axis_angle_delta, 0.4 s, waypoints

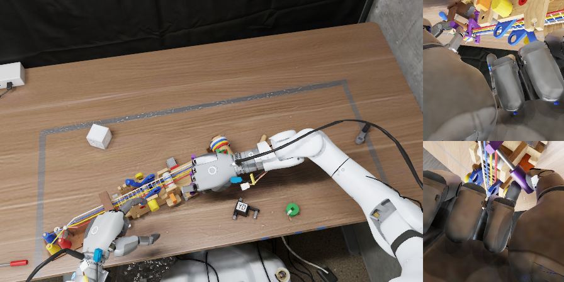R 439 58 102, 23 41 -88, -18 -87 -45, 11, tips -57 -154 228, -55 -171 229, -30 -145 134, -9 -147 131, 10 -153 122. L 358 184 151, 19 -64 -74, 97 22 7, 78, tips -72 124 225, -72 218 225, -30 153 127, -9 155 123, 10 160 115. Camera 47 80 1131, 46 -9 -88, -19 -98 0

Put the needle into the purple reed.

right position: 1.0 -0.2 0.0; rotation: -0.13 -0.10 0.99 0.6; gripper: 0.0; thumb: 0.0 0.0 0.0; middle: 0.0 0.0 0.0; ring: 0.0 0.0 0.0
left position: 0.1 0.1 0.0; rotation: 0.63 0.70 -0.33 0.4; gripper: 8.0; thumb: 0.0 0.1 0.0; index: 0.0 -0.1 0.0; ring: 0.0 0.0 0.0
